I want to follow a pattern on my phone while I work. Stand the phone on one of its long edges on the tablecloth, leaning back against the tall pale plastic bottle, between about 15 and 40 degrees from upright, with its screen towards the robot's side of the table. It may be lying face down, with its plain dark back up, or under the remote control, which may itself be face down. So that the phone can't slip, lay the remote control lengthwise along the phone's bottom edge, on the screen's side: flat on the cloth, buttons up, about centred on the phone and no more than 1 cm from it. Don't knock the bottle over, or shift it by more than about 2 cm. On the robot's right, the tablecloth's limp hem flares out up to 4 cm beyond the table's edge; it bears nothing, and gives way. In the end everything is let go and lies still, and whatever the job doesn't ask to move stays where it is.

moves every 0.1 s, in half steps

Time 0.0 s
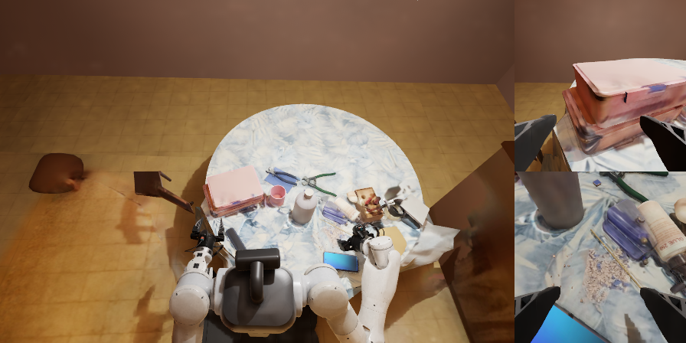C557 R597807360475582552591501541083e589778257 L446803379510524597600498490083e438781238

L506504497499512508489
L511508492496522517489
L513514488493534527495
L521516487492542531500
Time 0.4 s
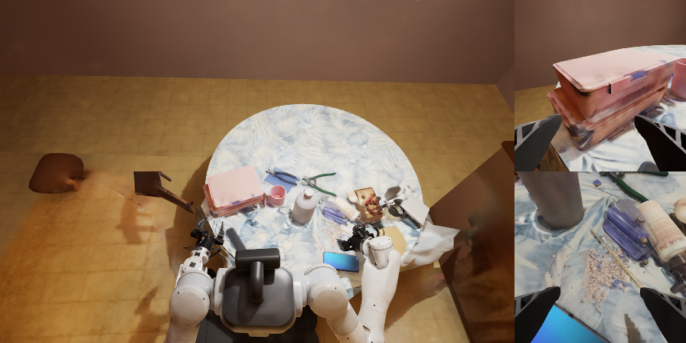C557 R597807360475582552591501541083e589778257 L449805378525529592595511470072e428778240

L518516486493544535500
L518516486493544535500
L518516486493544535500
L519516487493546535500
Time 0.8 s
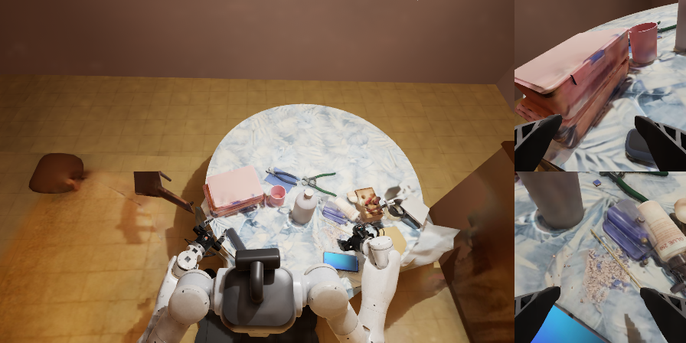C557 R597807360475582552591501541083e589778257 L455809374546544578573531440072e410773247

L517516488492546533500
L517516488492544533500
L517516488493544535500
L520516485493546535500
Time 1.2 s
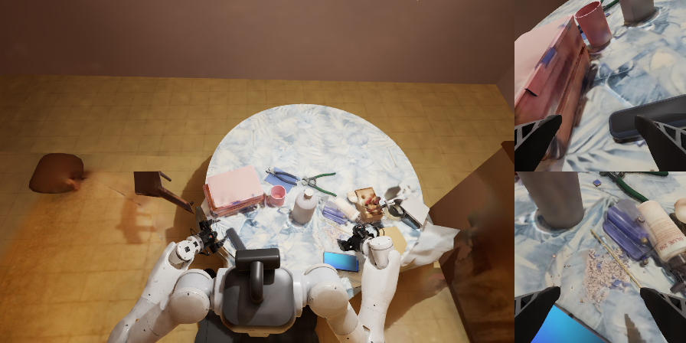C557 R597807360475582552591501541083e589778257 L459812371556561557539541418072e395766261

L518516486493546535500
L519516487492546533500
L519514487494546533500
L517514488495546535500
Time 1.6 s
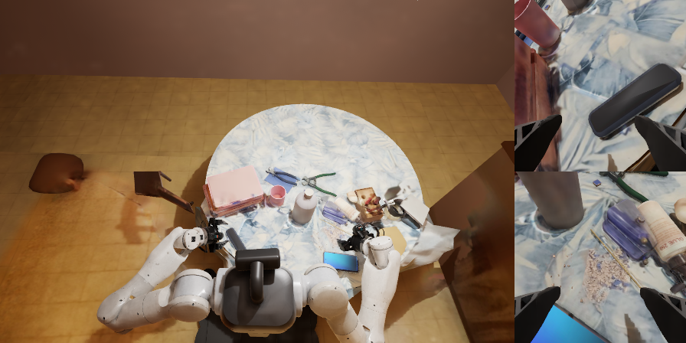C557 R597807360475582552591501541083e589778257 L463816367554578533497541409072e386760279

L519514489493546535500
L519512491494546533500
L521510491494546531500
L521512489494546533500
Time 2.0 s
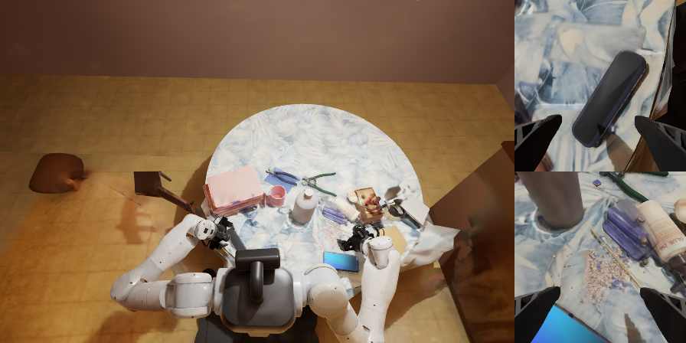C557 R597807360475582552591501541083e589778257 L466819364542590514461531413072e389765294

L521512491494546533500
L521512489492546533500e533508595
L519512491492544533500e520468604
L515512492494544533500
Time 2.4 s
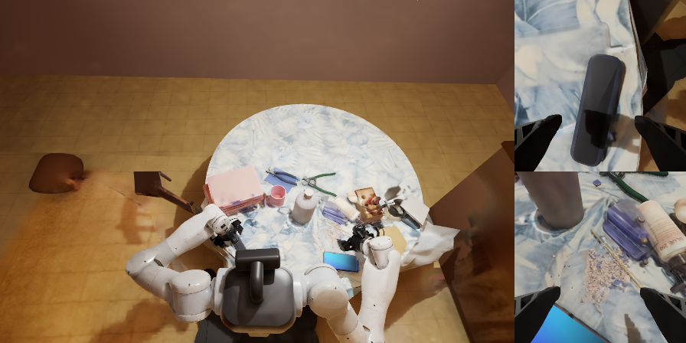C557 R597807360475582552591501541083e589778257 L471822361520598498429513431072e396767314

L511510492495534525500
L508508497497526521500
L502504500500514512500e511466539
hold
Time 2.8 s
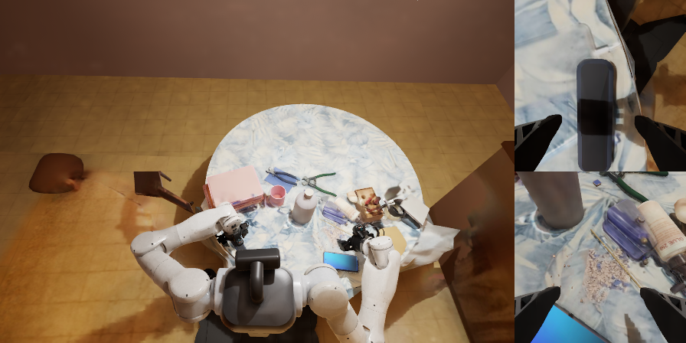C557 R597807360475582552591501541083e589778257 L473823360505600493415500447072e399757328

hold
hold
hold
L508516497498498498500
L512528496
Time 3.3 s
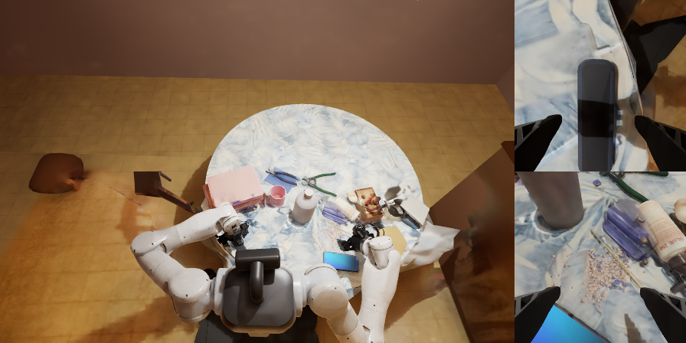C557 R597807360475582552591501541083e589778257 L473824360505600493416501446072e399757328

L511530494
L508522497e504480518
L504518497e501470520
L497514504
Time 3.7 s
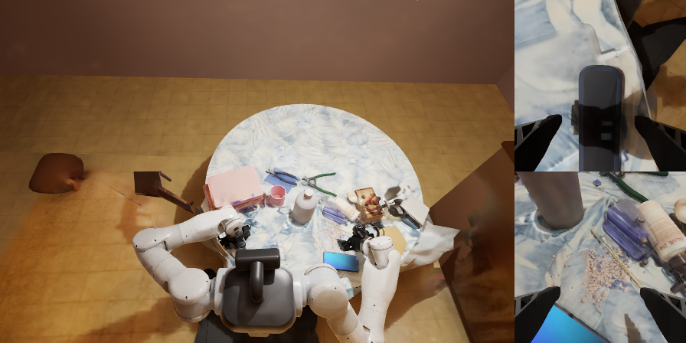C557 R597807360475582552591501541083e589778257 L475829359506600492416501446072e400755331

L498516500500498502500
L500516500
L502516498e502478514
L500516500e502472516
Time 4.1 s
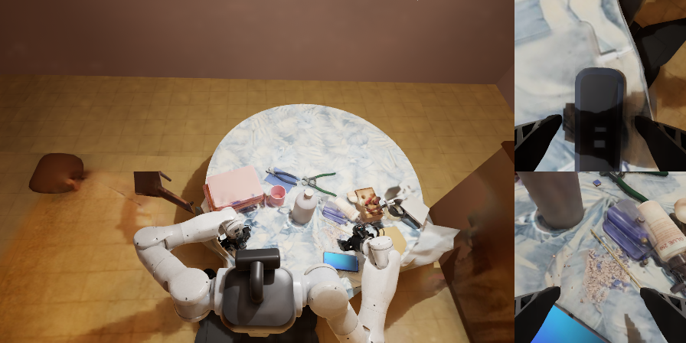C557 R597807360475582552591501541083e589778257 L475833359505600492416500445072e401753332

L497508504
L500504500498500500460
L502500502500500500460
L500500502500500500474
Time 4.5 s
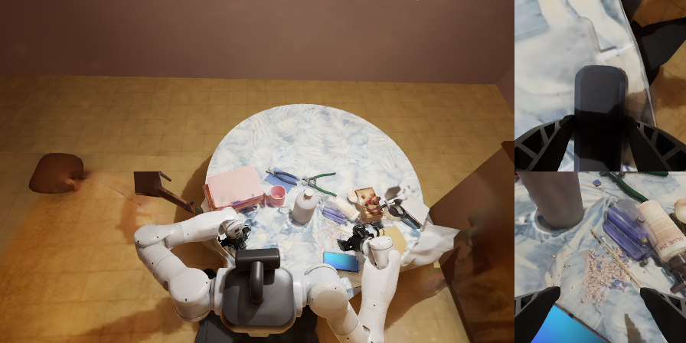C557 R597807360475582552591501541083e588779257 L475834359505600492416500445044e401752333

L500500502500500500488
L500498502500500500488
L500498502500500500488
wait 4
R475494495507494509482 L502470500499498496490
R450488490516488518482 L504440497497498494490
R424482486526482529489 L515420494485490478490
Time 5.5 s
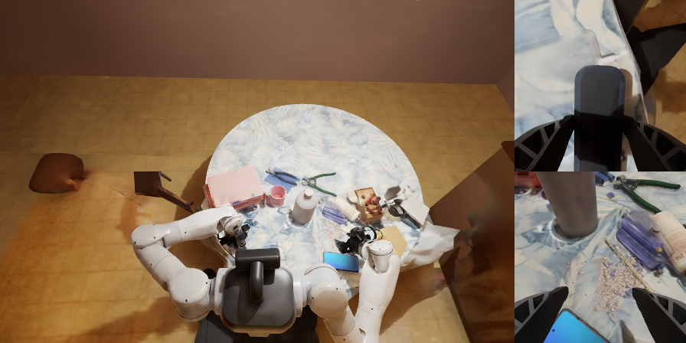C557 R589805358464574556587506548066e583781254 L476825358510599488417502444044e399749332

R405476484531478534500e442504459 L527414488473484461490e466466472
R401476481533478536500e448492454 L523420493470480458490e466470468
R398482473529476537500 L524426495470478458490
R396480477531476538500 L525432493468478456490
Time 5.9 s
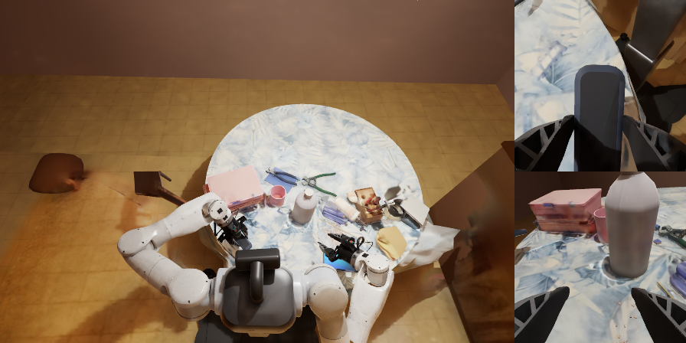C557 R571800355440550562576514563065e572782248 L482810355539587471427511433044e393745326

R396478479532476540500 L525436491468480456490
R396478479532476540500e471490478 L523438491468480458490
R396476479533476538500e487484478 L523438489468478458490
R394482474529474539500 L525440489468478456490
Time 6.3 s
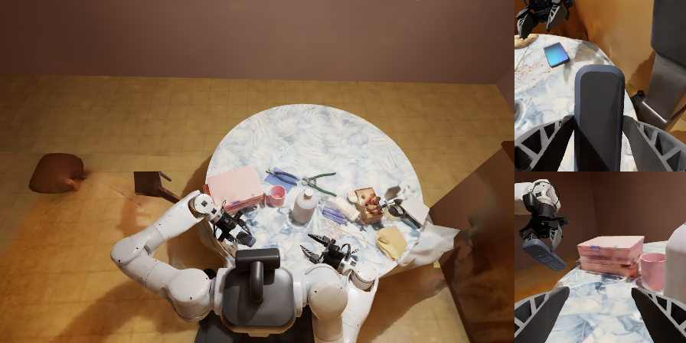C557 R546794350417510556556514581065e563782245 L489793352573556460444515418044e389746319

R390478478530474541500 L525442489468480456490
R391474482532476540500e485512510 L523442489466480456490
R388472480533476540500e498512514 L523442489466480458490
R386476479529474537500 L523444489468480458490
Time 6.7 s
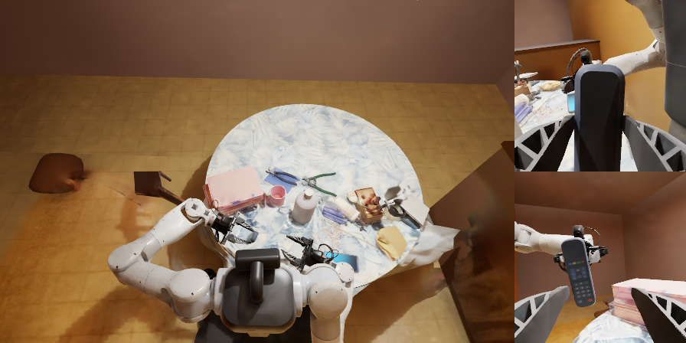C557 R523788345411474538537506593065e559785248 L494780350591518463461509408044e387749313

R389470484527476537500 L524442487468482458490
R415470497517486524500e501518524 L519454487474486467490
R437474508507494509500e524506511 L515468488481490476490
R466486500 L507484493490494487490
